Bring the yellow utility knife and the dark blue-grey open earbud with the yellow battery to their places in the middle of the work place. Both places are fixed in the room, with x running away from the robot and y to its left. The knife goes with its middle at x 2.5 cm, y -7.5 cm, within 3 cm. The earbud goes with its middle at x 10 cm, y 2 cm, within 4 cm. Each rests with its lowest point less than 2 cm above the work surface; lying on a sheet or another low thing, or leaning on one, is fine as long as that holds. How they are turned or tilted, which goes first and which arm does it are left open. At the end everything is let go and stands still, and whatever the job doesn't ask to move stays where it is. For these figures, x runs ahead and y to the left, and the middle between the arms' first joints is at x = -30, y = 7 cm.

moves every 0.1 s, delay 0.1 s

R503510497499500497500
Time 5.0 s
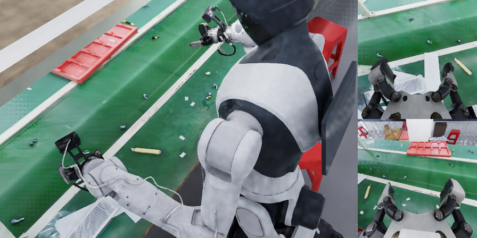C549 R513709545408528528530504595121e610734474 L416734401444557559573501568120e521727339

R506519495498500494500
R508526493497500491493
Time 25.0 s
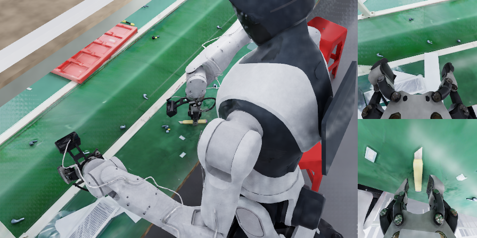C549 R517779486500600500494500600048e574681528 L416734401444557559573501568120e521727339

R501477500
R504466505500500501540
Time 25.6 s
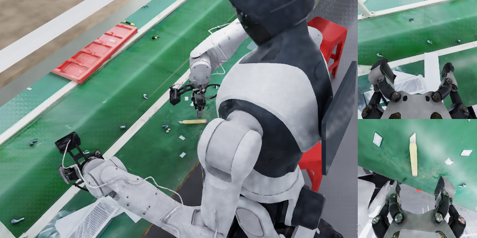C549 R522763490500600500494500600098e581673532 L416734401444557559573501568120e521727339

R502493501500500501516
R500498499
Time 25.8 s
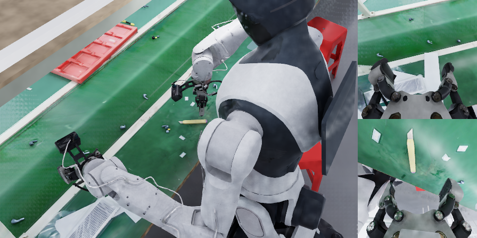C549 R523761491500600500495500600118e584671532 L416734401444557559573501568120e521727339

hold
hold
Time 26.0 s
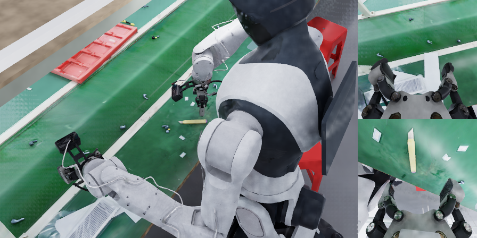C549 R523761491500600500495500600120e584671532 L416734401444557559573501568120e521727339

hold
hold
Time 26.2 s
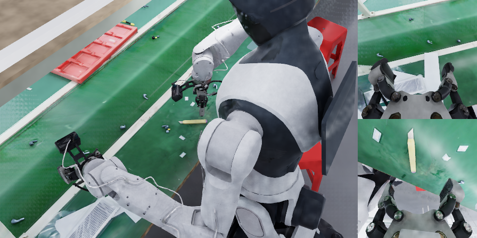C549 R523761491500600500495500600120e584671532 L416734401444557559573501568120e521727339

hold
hold
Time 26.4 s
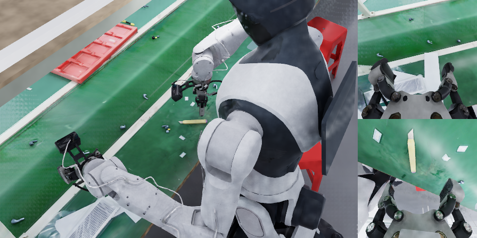C549 R523761491500600500494500600120e584671532 L416734401444557559573501568120e521727339

hold
hold
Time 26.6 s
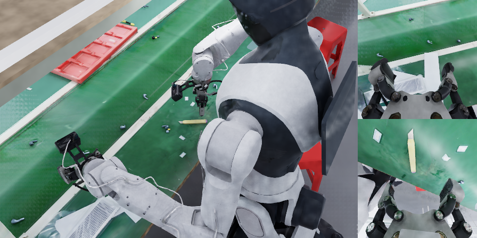C549 R523761491500600500495500600120e584671532 L416734401444557559573501568120e521727339

hold
hold
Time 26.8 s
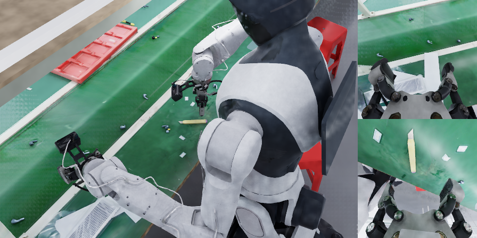C549 R523761491500600500495500600120e584671532 L416734401444557559573501568120e521727339

hold
hold
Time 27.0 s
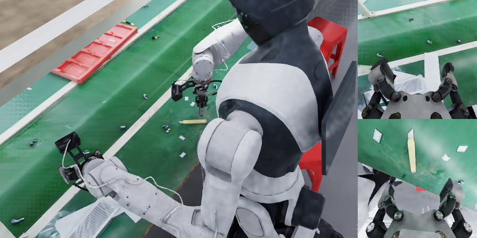C549 R523760491499600500495500600120e584671532 L416734401444557559573501568120e521727339

done
